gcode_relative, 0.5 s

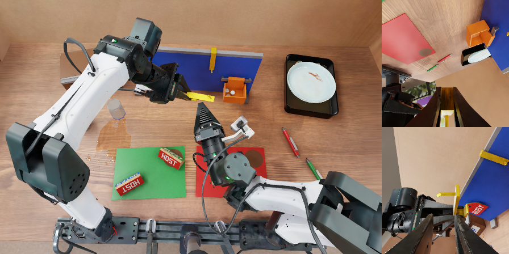R 273 -31 261, 94 27 19, 26 -25 -93, 27. L 332 13 241, 5 -68 -73, 92 -26 30, 16. Camera -47 1 799, 45 0 -89, 1 -100 1

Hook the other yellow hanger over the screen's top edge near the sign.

T1 G91 G1 X-13.3 Y-3.2 Z-2.7 A0.2 B-0.1 C-0.1 S26.1
T2 G91 G1 X30.9 Y12.5 Z21.2 A16.1 B-17.3 C-11.6 S0.0
